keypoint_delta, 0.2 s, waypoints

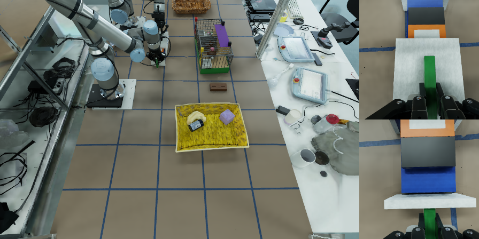R -157 921 995, 1 98 18, 100 0 -6, 15. L -145 885 1219, -3 88 -47, -100 0 6, 15. Camera 979, 0 87 50, 100 0 0

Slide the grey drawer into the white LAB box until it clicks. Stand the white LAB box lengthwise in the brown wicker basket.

R503500555515500498486500500 L500500500514500499485500501
